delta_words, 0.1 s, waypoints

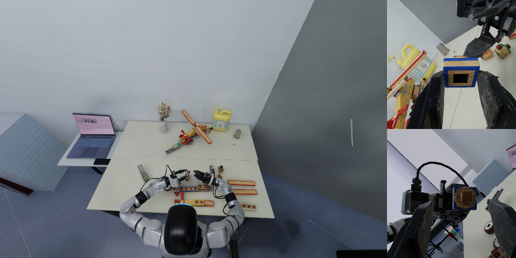R 7 867 375, -91 -33 26, -6 71 70, 51. L -54 870 378, 89 8 46, 29 67 -68, 30. Camera 1066, 0 76 65, 100 1 0

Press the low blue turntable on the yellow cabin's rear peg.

R down 1 tipaway 0 open 1 L right 14 up 14 away 5 tipaway 2 tipright 4 close 30
